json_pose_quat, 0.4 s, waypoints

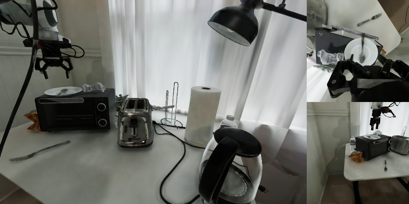R 599 407 295, -1 0 -100, -66 75 0, 84. Camera 152 -275 416, 89 31 -34, 34 -94 2
{"arm": {"position": [0.599, 0.407, 0.295], "rotation": [0.003, 0.355, -0.935, 0.000], "gripper": 0.084}}

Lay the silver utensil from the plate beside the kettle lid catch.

{"arm": {"position": [0.598, 0.405, 0.294], "rotation": [0.002, 0.356, -0.934, 0.002], "gripper": 0.082}}
